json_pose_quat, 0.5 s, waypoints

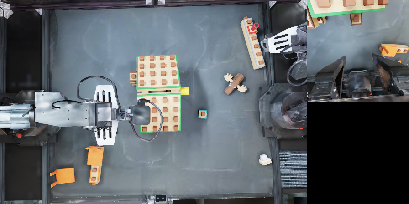R 227 -372 146, 23 5 -97, 21 -98 0, 57. L 1 149 193, -1 0 -100, -100 -1 1, 56. Camera -8 15 856, 7 1 -100, -3 -100 -1
{"right": {"position": [0.227, -0.372, 0.146], "rotation": [0.012, -0.987, -0.106, -0.118], "gripper": 0.057}, "left": {"position": [0.001, 0.149, 0.193], "rotation": [0.003, 0.709, -0.705, -0.004], "gripper": 0.056}}

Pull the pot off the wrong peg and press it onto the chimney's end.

{"right": {"position": [0.250, -0.365, 0.104], "rotation": [0.014, -0.989, -0.107, -0.104], "gripper": 0.058}, "left": {"position": [0.001, 0.149, 0.192], "rotation": [0.002, 0.710, -0.704, -0.004], "gripper": 0.057}}
